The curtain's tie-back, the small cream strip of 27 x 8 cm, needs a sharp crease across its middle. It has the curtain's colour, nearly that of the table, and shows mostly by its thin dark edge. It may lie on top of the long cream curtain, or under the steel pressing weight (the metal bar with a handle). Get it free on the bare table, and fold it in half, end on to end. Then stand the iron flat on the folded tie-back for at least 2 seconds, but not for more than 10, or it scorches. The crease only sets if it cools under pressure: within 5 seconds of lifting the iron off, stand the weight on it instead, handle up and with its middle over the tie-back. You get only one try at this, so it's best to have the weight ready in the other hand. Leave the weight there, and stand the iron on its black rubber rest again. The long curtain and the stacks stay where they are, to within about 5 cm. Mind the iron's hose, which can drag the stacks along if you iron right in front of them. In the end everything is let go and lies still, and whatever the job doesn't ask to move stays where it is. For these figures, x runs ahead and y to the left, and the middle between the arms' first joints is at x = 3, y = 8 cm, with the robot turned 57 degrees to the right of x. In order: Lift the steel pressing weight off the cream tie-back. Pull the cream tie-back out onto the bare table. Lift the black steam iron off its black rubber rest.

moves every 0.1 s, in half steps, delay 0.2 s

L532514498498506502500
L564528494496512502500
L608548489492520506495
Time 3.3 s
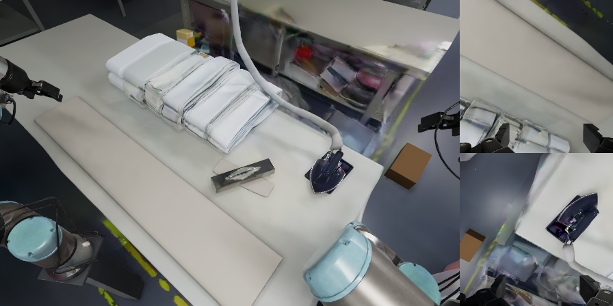C552 R642627365504589546401498513088 L352628404503589546401497512088

L641562487488526507495
L667574484487532509492
L685580482487536511490
L695586480485538511493
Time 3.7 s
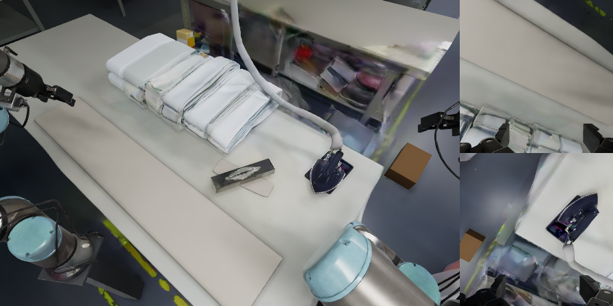C552 R642627365504589546401498513088 L363632403505590543402496519086

L701588479485538511494
L703588479485538511494
L703590477485538511500
L705590477485538511494
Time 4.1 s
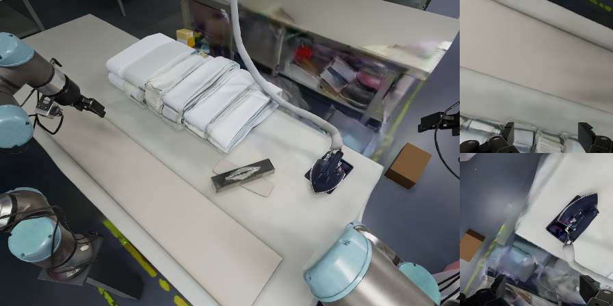C552 R642627365504589546401498513088 L386642401507593537406494535078

L705590477485538511494
L705590477485538511493
L707588479487538509493
L707588479487540509493
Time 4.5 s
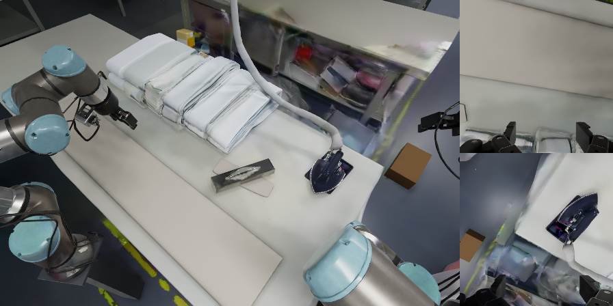C552 R642627365504589546401498513088 L410653399508595529413492549073

L707588479487540509494
L707588479485540511494
L707588479485540511494
L707588479485538511494
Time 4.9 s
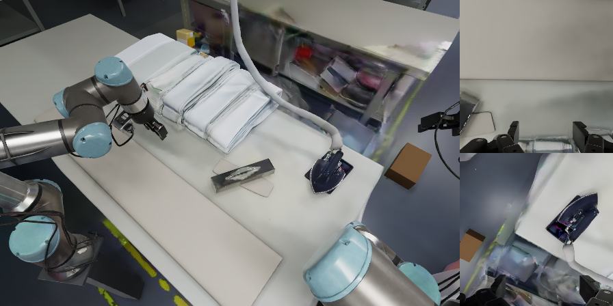C552 R642627365504589546401498513088 L435664396508597522423492563066

L707590479485538511494
L707590479485538509493
L705590479485538509494
L705590479485540509493
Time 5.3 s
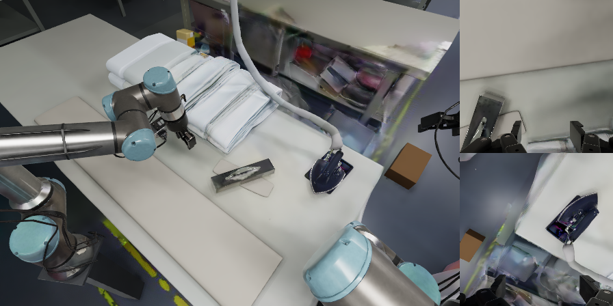C552 R642627365504589546401498513088 L459674394506599515434493575061

L705590479485540509494
L699588480485538509494
L693586480487536511494
L669574481489532509500
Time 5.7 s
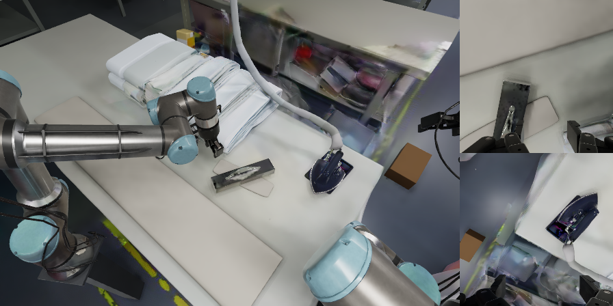C552 R642627365504589546401498513088 L484685392504600507448496585054

L647566485491528509500
L604546490492520504500
L566530492494512502500
L536516496496506502500
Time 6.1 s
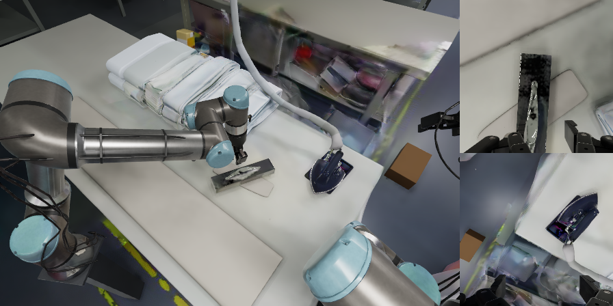C552 R642627365504589546401498513088 L505694390501600502460499592050

L518508497
L510504499
L506502500
hold
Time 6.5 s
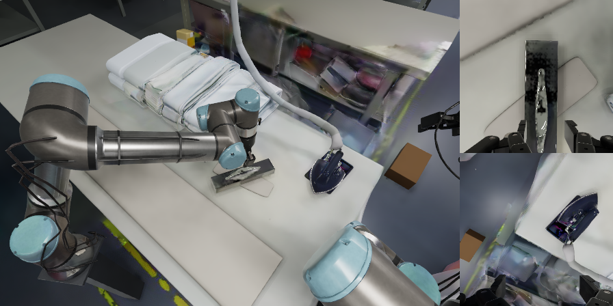C552 R642627365504589546401498513088 L510696389500600500463500593050

hold
hold
hold
hold
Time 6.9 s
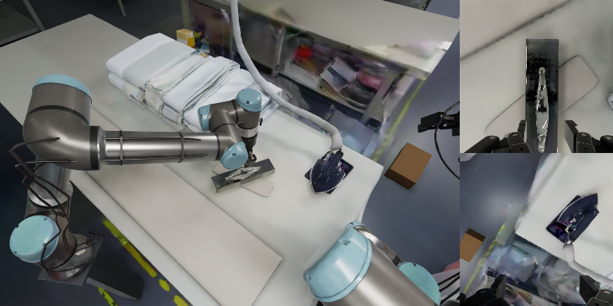C552 R642627365504589546401498513088 L511697389500600500464500593050

L498520500
L496540500
L496564502
L496584502
L496588502
L496590502
L496576502
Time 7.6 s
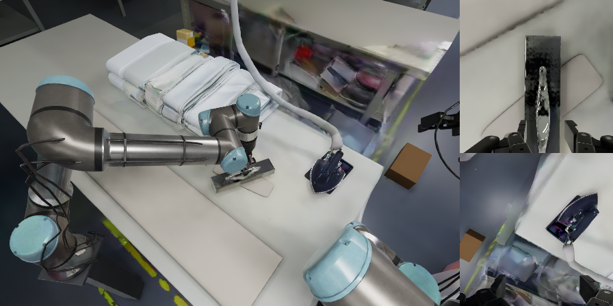C552 R642627365504589546401498513088 L511703389500600500464500593050

L496562502
L496542502
L496526502
L496516502
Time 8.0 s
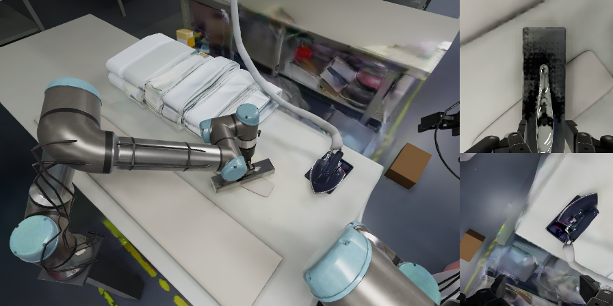C552 R642627365504589546401498513088 L511712389500600500464500593050

L498510502
L498506502
hold
hold
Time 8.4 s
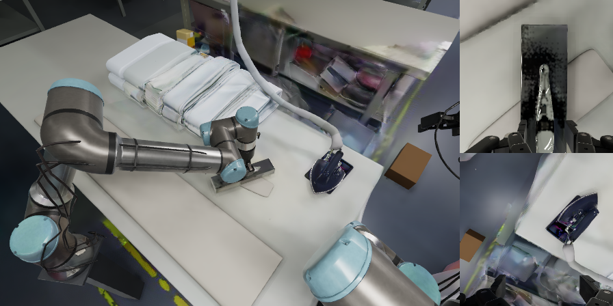C552 R642627365504589546401498513088 L511714389500600500464500593050

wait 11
L500502500
L500504500
L500506500
L500508500
L498512500
L498514498
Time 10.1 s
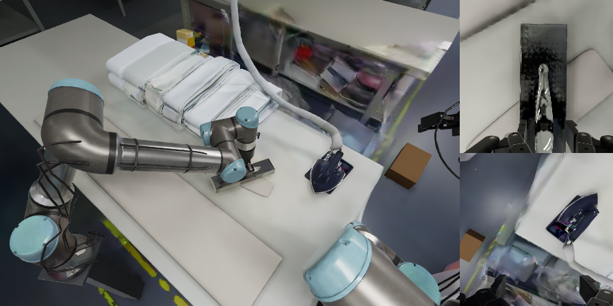C552 R642627365504589546401498513088 L511715389500600500463500593050

L498516498
L496516498
L498516498
L496516498
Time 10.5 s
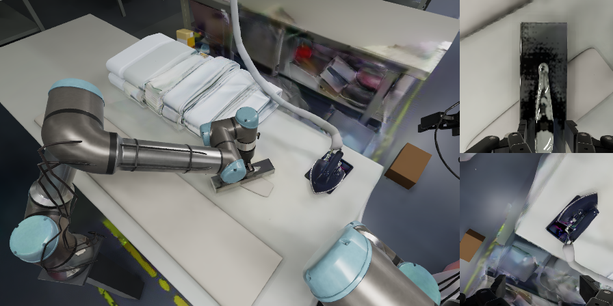C552 R642627365504589546401498513088 L511715389500600500464500593050

L498516498
L498516498
L498516498
L498516498
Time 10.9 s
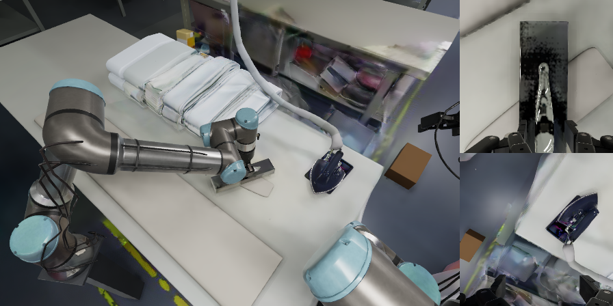C552 R642627365504589546401498513088 L511716389500600500464500593050

L496516498
L496516498
L496516498
L496514498
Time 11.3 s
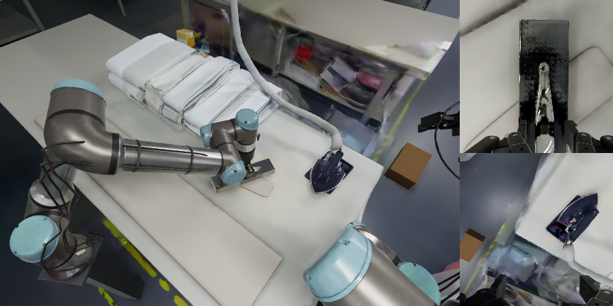C552 R642627365504589546401498513088 L511717389500600500464500593050

L498514498
L500500500
hold
L500498500
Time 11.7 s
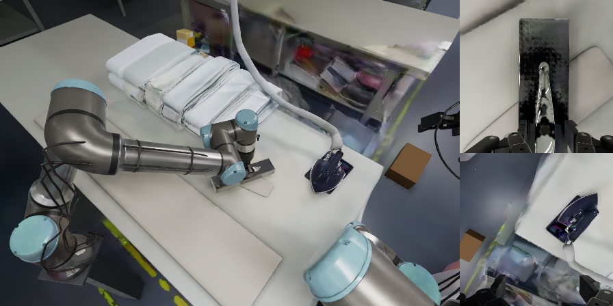C552 R642627365504589546401498513088 L511718389500600500464500593050

hold
L498486498500500500489
L496474498500500500489
L496476498500500500460
L496480498500500500460
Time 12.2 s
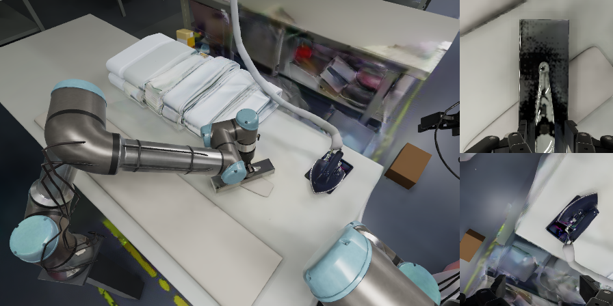C552 R642627365504589546401498513088 L511717389500600500464500593050

L498488498500500500460
L498494498500500500462
L498498500500500500475
L498500500500500500483
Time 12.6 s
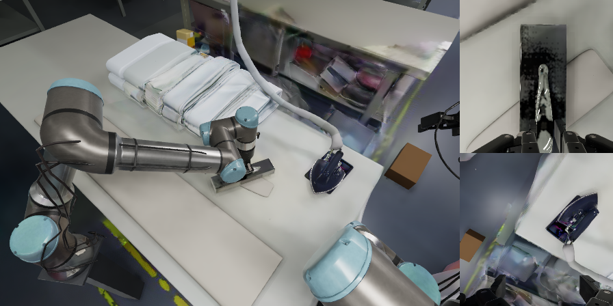C552 R642627365504589546401498513088 L511714389500600500464500593021

L498500500500500500483
L498500500500500500483
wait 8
R474520502496502500500 L500482498
R448542503492506502500 L498464494
R410570506488510503494 L482448471500502500490
R382592507484514505494 L469434450500504498490
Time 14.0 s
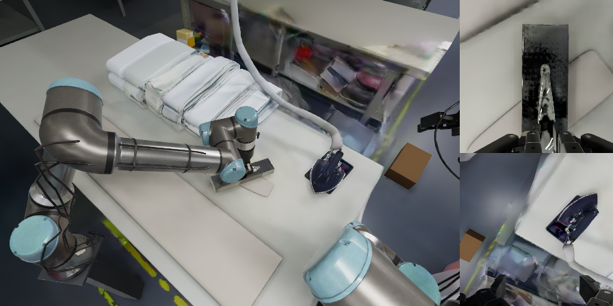C552 R641628365504589546401498513088 L510714389500600500464500593017

R358610511482516505490 L447436417500512498490
R344622510480518505490 L427444392500518500490
R336630512478518505492 L410456367500526500490
R330632511478518505492 L398466348500534500490
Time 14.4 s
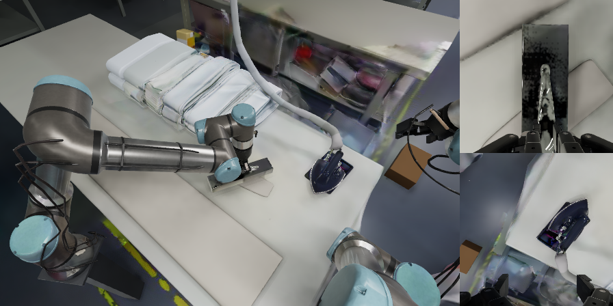C552 R628637366505591540402497519082 L507707384500600500465500594017

R328634511478518505492 L390476337500540500490
R328634511478520507492 L385484331500546500490
R328636509478520507492 L383488327500548500490
R326636509478520507493 L381492327500550500490
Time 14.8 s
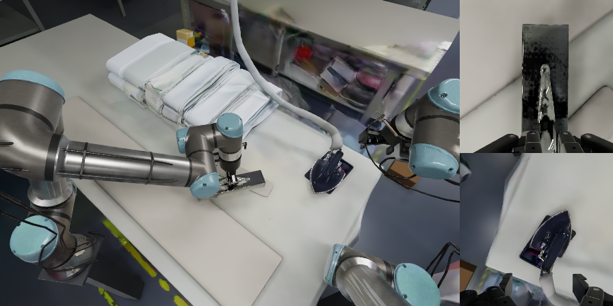C552 R609653368505595531404496526074 L495703367500600500477500597017

R326636509478520505492 L379492327500550500490
R326636509476520505492 L379494327500552500490
R326636509476518505492 L383494333500550498490
R326636509476518505492 L386494337500548498490
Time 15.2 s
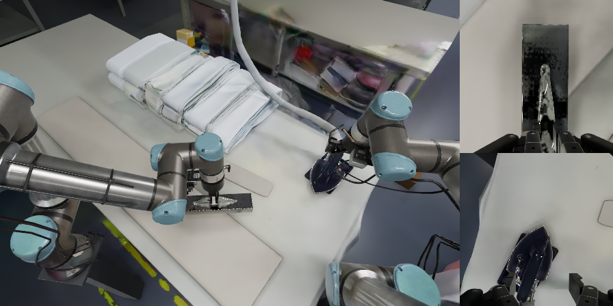C552 R588669369504597522406496535066 L481701346500600500498500600017

R326634509478518505491 L401496360500542500490
R326634509478520505492 L414496379500536500490
R332630509478518505491 L441498416500524500490
R336626508480518505492 L463500446500516500490
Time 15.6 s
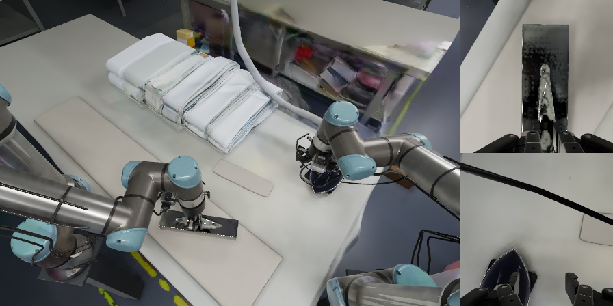C552 R567685371503599512409497542058 L468700327500600500517500598017

R358610509482516505495 L478500471500508500490
R376596508484514505495 L489500485
R414568505488510505500 L496500492
R444544504492506502500 L498500496
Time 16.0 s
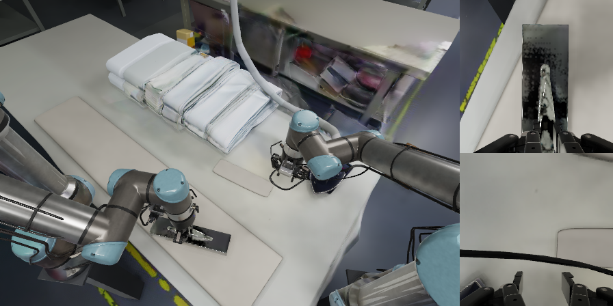C552 R548700372501600504413499549050 L462700319500600500525500597017

R468524502
R484512501
R492506501
R496502500
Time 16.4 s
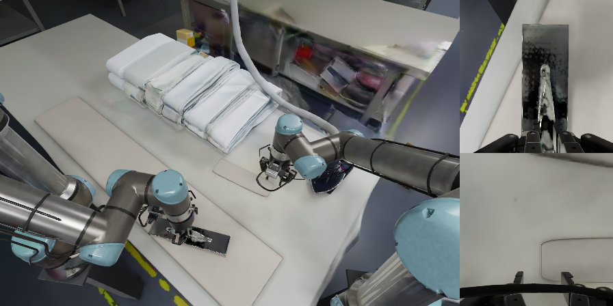C552 R540706372500600500414500552049 L462700318500600500526500597017

hold
hold
hold
hold
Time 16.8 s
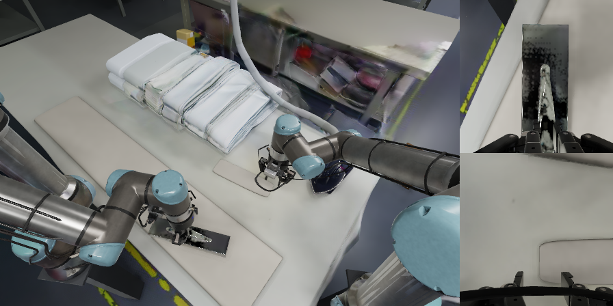C552 R539707372500600499414500552049 L461700318500600500526500597017

R500524498
R502550496
R502576494
R501594490500498500500
R501590492
R501580492
R502556494
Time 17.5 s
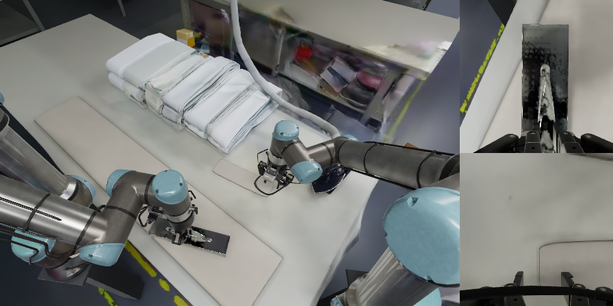C552 R539714372500600500414500552049 L461700319500600500526500597017

R502536494
R502520496
R502512496
R502506496
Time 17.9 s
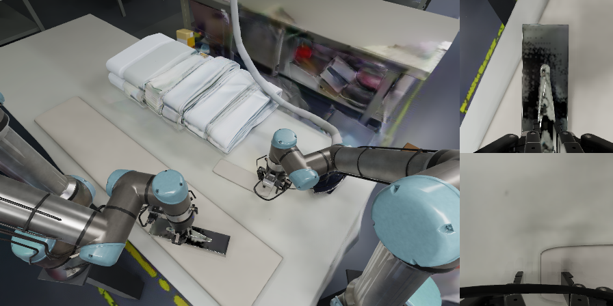C552 R539722372500600500414500551049 L462700319500600500526500597017

R502504498
R502504498
hold
R500502498
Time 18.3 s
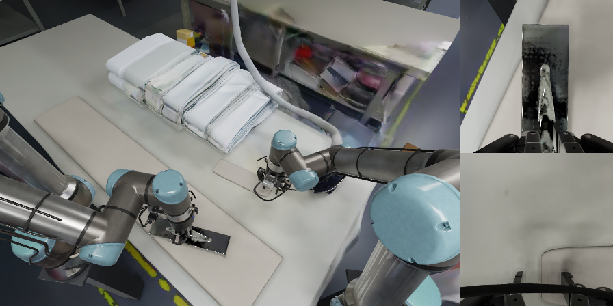C552 R539723371500600500414500551049 L462700319500600500526500597017

R500504500
R500504500
R500506500
R500506500
R500508500
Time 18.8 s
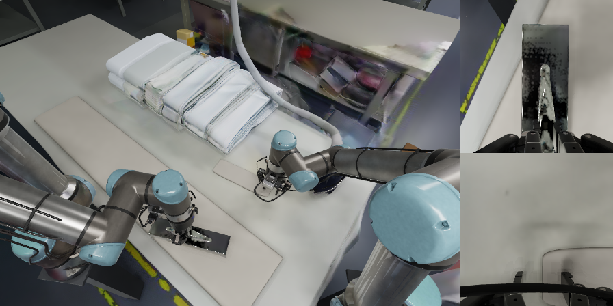C552 R539723371500600500414500551049 L462700319500600500526500597017

R500506502
R500506502
R500506502
R500508502
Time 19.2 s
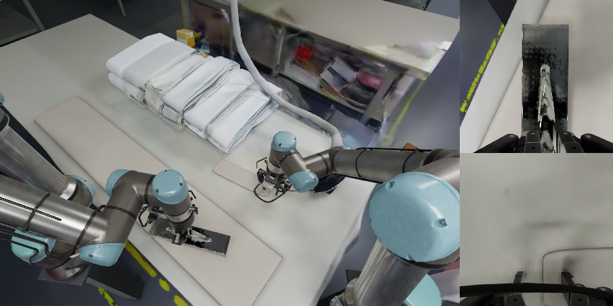C552 R539724371500600500414500551049 L462700319500600500526500597017

R500506500
R500506500
R500506500
R500506502
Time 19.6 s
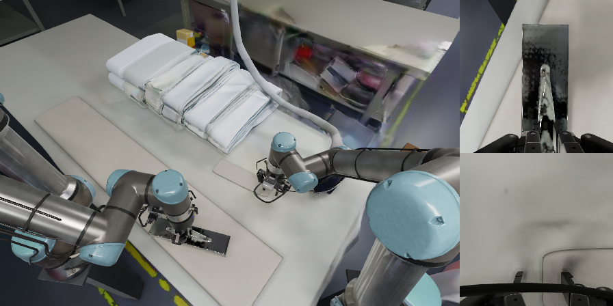C552 R539725371500600500414500551049 L462700319500600500526500597017

R500500500
hold
hold
R500496498
